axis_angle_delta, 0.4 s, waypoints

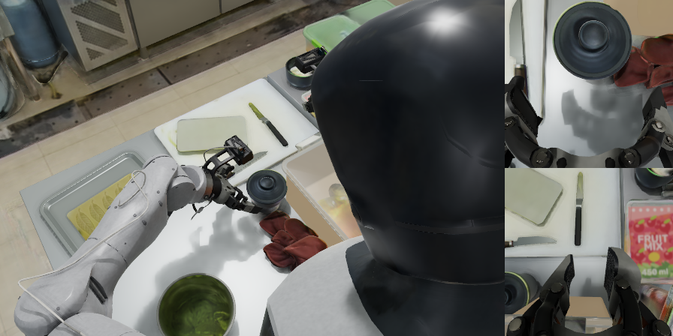R 595 -214 197, 69 15 -71, 21 -98 0, 35. L 472 16 94, 12 -70 -70, -97 -24 8, 120. Camera -78 218 969, 56 -23 -80, -37 -93 0

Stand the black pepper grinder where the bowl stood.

right position: 0.0 0.0 0.0; gripper: 3.6
left position: 0.6 -4.8 -5.0; rotation: -0.75 0.64 0.17 0.2; gripper: 12.0
